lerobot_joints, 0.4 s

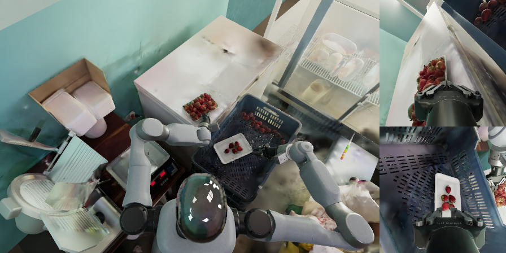R joints -154 3 111 110 8 23 -53, 417 -328 266, 35 51 -79, 73 38 57, 20. L joints 151 85 -79 -80 -90 26 -41, 701 -83 213, 84 -18 -51, -53 -39 -75, 4. Camera -130 39 1449, 51 0 -86, 3 -100 2
{"right_j1.pos": -154.0, "right_j2.pos": 3.1, "right_j3.pos": 110.8, "right_j4.pos": 109.7, "right_j5.pos": 8.5, "right_j6.pos": 22.8, "right_j7.pos": -52.9, "right_grip.pos": 19, "left_j1.pos": 151.0, "left_j2.pos": 84.7, "left_j3.pos": -79.3, "left_j4.pos": -79.7, "left_j5.pos": -90.4, "left_j6.pos": 26.3, "left_j7.pos": -40.7, "left_grip.pos": 3}

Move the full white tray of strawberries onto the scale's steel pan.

{"right_j1.pos": -154.0, "right_j2.pos": 3.1, "right_j3.pos": 110.8, "right_j4.pos": 109.7, "right_j5.pos": 8.5, "right_j6.pos": 22.8, "right_j7.pos": -52.9, "right_grip.pos": 19, "left_j1.pos": 146.8, "left_j2.pos": 83.5, "left_j3.pos": -80.8, "left_j4.pos": -82.7, "left_j5.pos": -92.0, "left_j6.pos": 28.5, "left_j7.pos": -40.0, "left_grip.pos": 0}
